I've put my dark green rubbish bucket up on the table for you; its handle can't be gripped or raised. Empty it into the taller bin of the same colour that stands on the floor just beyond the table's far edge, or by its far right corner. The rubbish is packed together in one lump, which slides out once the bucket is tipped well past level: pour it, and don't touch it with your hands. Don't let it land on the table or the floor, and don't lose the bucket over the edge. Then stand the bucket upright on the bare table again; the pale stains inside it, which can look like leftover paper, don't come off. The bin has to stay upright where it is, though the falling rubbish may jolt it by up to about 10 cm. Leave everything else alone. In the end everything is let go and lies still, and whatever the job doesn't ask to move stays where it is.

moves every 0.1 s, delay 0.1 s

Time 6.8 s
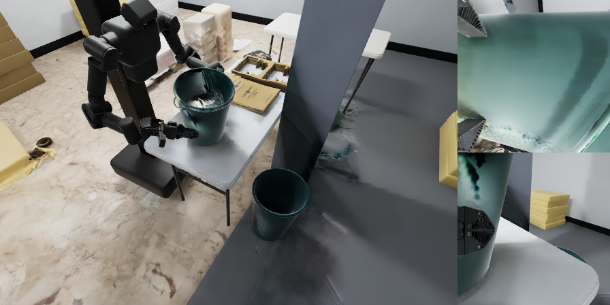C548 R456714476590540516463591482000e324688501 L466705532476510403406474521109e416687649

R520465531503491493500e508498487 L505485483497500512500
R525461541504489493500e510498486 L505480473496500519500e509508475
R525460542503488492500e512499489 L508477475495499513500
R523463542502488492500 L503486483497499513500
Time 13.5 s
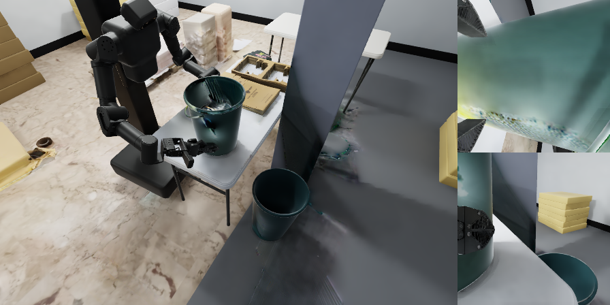C548 R482721460585538535467592479000e360674472 L477718527503521402400500497109e412689646

hold
R499499502500501499500 L501499493
R498498506500502499500 L503498486499501500500
R497498509500503499500 L503497483499502500500
R498498511 L502498485
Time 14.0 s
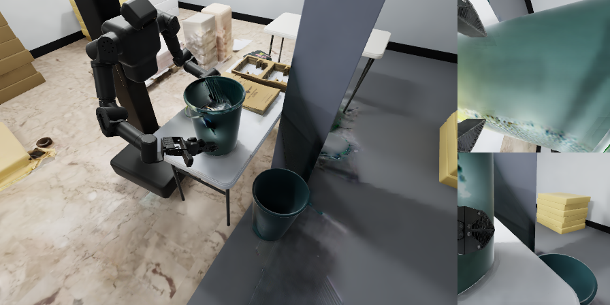C548 R482720462587538533468592480000e358676474 L478718523502521402400500498109e413690643

R498500512 L500499487
R500500512500499500500 L499499490
R500500516501498500500 L499497492
R501501521502497500500 L497496493499501500500
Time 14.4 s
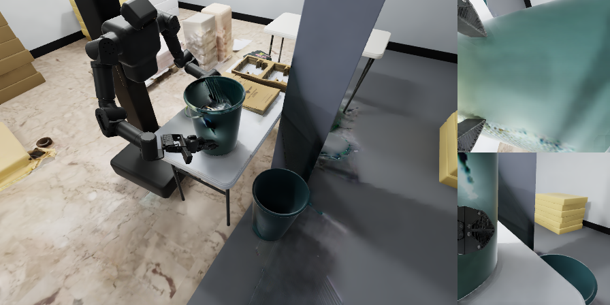C548 R482720464587538531467592480000e355678476 L479718520502521402400500498109e415691641

R501501526503495499500 L496495492
R501501529503494499500 L495494492
R501501532503493500500 L494493492498502500500
R502496531502493499500 L494489491497502500500e505499501
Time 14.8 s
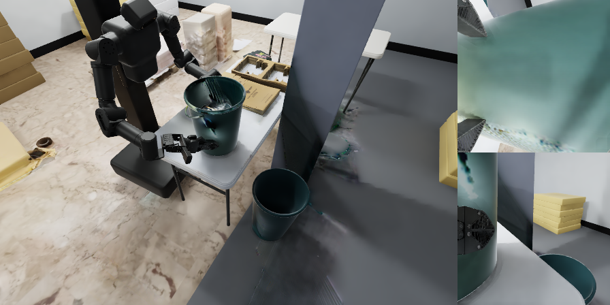C548 R482720464587538530467592480000e355679477 L479718520502521402400500498109e415691641

R503492531502493498500 L495484491496501499500e505499501
R503480530502493498500 L494473491496502499500
R503468529503493497500 L494462491496502499500
R505471529503493495500 L495466491495502499500
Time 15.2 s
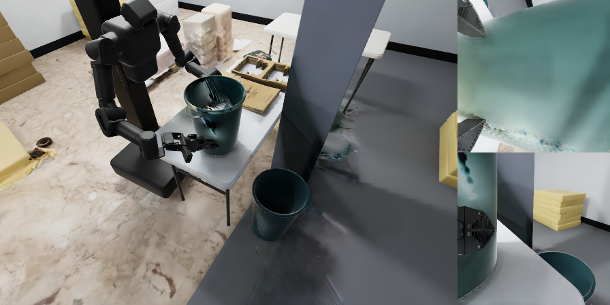C548 R482717464587540530465592480000e355679477 L479714520502522402400500498109e416690642

R503483529502493496500 L494478491496502499500
R502492529502493497500 L493487492497502500500
R502491528503493496500 L494486492496502499500
R503490528503493497500 L494486492496502499500
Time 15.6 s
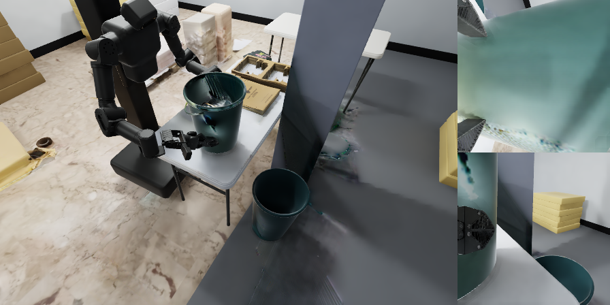C548 R483715464587538530466592480000e355679477 L480711520502521402400500498109e417690643

R502491528503493497500 L493487492496502499500
R502491528503493497500 L493487492497502500500
R502491528503493497500 L493487492497501500500
R502491528502493497500 L493487492497501499500
